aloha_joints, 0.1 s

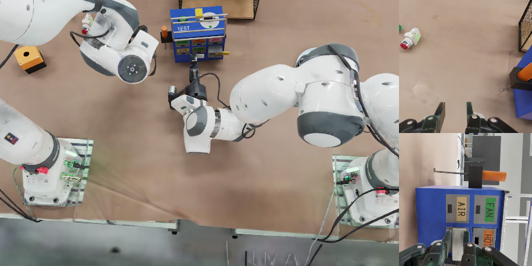R joints 80 53 -1 -100 -105 98 65, 377 76 80, 99 11 1, -1 1 100, 19. L joints -31 -4 -16 -156 77 145 -134, 357 273 121, 61 20 -77, 32 -95 0, 29. Camera -250 19 1061, 34 2 -94, 6 -100 0
[-0.539, -0.073, -0.276, -2.715, 1.343, 2.531, -2.330, 0.34, 1.389, 0.923, -0.026, -1.748, -1.836, 1.708, 1.131, 0.22]

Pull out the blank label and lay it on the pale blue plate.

[-0.539, -0.073, -0.276, -2.715, 1.343, 2.531, -2.330, 0.35, 1.407, 0.776, -0.014, -1.989, -1.812, 1.674, 1.223, 0.00]
